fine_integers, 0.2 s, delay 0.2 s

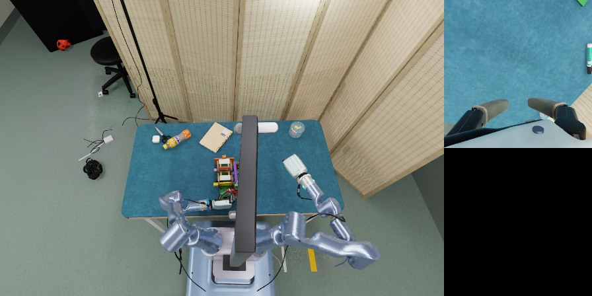R 366 -303 270, 32 -4 -95, 80 55 25, 24, tips -6 73 133, -4 121 140, -12 86 85, -30 86 81, -49 91 78. L 301 14 52, 88 -38 -29, -39 -92 0, 28, tips -8 70 134, -6 122 142, 5 86 85, 23 87 81, 41 93 78. Camera -154 43 1403, 49 1 -87, -1 -100 -1
36641,-30346,27019,13529,24870,1779,2355,-589,7308,13273,-427,12052,13995,-1216,8584,8535,-3004,8556,8062,-4916,9083,7800,30082,1389,5236,23001,-4697,17009,2824,-801,6990,13428,-613,12215,14192,464,8571,8532,2260,8687,8114,4113,9336,7840

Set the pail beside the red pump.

36635,-30341,27012,13529,24871,1779,2787,-590,7345,13263,-425,12015,13982,-1216,8584,8535,-3008,8555,8077,-4913,9083,7790,30006,1468,5184,23029,-4622,17071,4143,-802,6720,13487,-620,12340,14229,469,8569,8550,2260,8688,8114,4113,9336,7840
